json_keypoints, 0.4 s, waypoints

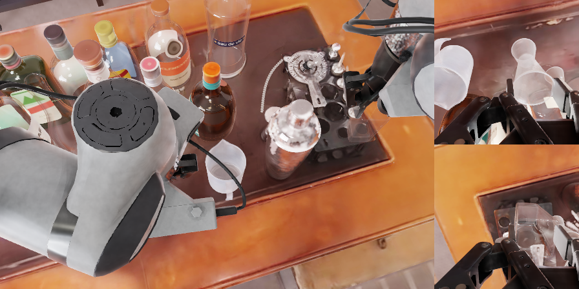R 378 -331 222, -1 -3 -100, 25 97 -3, 47. L 399 31 146, 20 0 -98, 16 99 4, 47. Camera 153 -3 761, 40 -12 -91, -29 -96 0
{"right": {"points": [379.4, -327.1, 342.2, 369.8, -363.4, 223.4, 386.5, -298.7, 221.1]}, "left": {"points": [374.5, 30.4, 263.1, 404.2, 63.8, 146.8, 393.5, -2.3, 144.4]}}

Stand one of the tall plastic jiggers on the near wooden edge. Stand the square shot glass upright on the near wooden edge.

{"right": {"points": [298.4, -218.4, 281.2, 295.2, -232.3, 161.3, 301.7, -205.6, 161.1]}, "left": {"points": [276.8, 86.4, 264.0, 305.2, 95.1, 146.9, 301.0, 68.3, 147.1]}}
